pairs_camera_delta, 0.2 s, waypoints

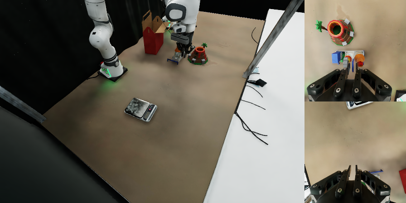R 227 -331 926, 5 60 80, -75 -50 43, 20. L 240 -529 1099, 6 60 80, -53 69 -49, 24. Camera 771, -6 -60 -80

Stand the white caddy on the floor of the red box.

R: position x=+0 y=+0 z=+0 rotation rx=+0.1 ry=+0.0 rz=+0.0 grip=-1 | L: position x=+0 y=+0 z=+0 grip=-24
